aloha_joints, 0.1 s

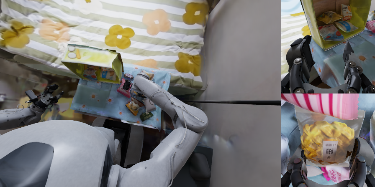R joints -21 -51 -8 -90 -35 -18 65, 355 -178 22, -1 -1 -100, 99 -17 -1, 83. L joints 84 -17 -10 -84 35 4 80, 239 350 147, 84 -54 1, -54 -84 1, 55. Camera 215 -202 868, 14 3 -99, 19 -98 0
[1.464, -0.300, -0.177, -1.463, 0.615, 0.077, 1.398, 0.46, -0.371, -0.884, -0.148, -1.571, -0.617, -0.317, 1.126, 0.69]

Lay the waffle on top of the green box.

[1.464, -0.300, -0.177, -1.463, 0.615, 0.077, 1.398, 0.46, -0.337, -0.829, -0.134, -1.642, -0.589, -0.321, 1.162, 0.65]
